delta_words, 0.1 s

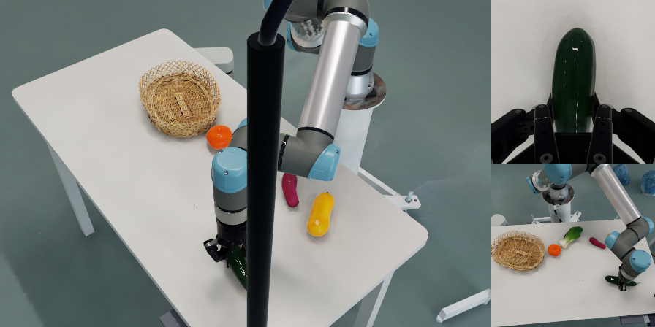R -25 986 631, 0 100 -1, 91 0 41, 42. Camera 1012, 0 73 69, 100 0 0

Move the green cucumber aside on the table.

R down 4 away 1 tipaway 0 close 39
